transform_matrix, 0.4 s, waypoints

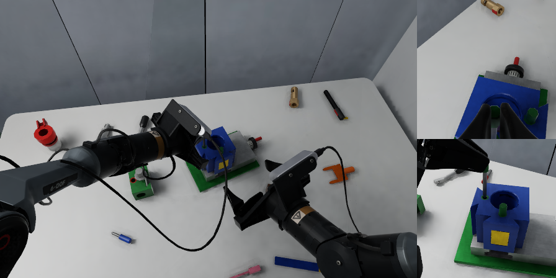R 251 -68 182, 82 39 -42, 44 -90 1, 99. L 382 15 171, 47 -71 -52, -83 -55 -1, 9. Camera 10 48 710, 55 -8 -83, -14 -99 0
right matrix: 0.372 0.440 0.817 0.251 0.194 -0.898 0.395 -0.068 0.908 0.012 -0.420 0.182; gripper: 0.099
left matrix: 0.285 -0.833 0.474 0.382 -0.441 -0.553 -0.707 0.015 0.851 -0.007 -0.525 0.171; gripper: 0.009

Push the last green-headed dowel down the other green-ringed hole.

right matrix: 0.374 0.440 0.816 0.251 0.194 -0.898 0.395 -0.068 0.907 0.011 -0.421 0.182; gripper: 0.100
left matrix: 0.284 -0.834 0.474 0.382 -0.441 -0.552 -0.708 0.014 0.852 -0.008 -0.524 0.166; gripper: 0.000
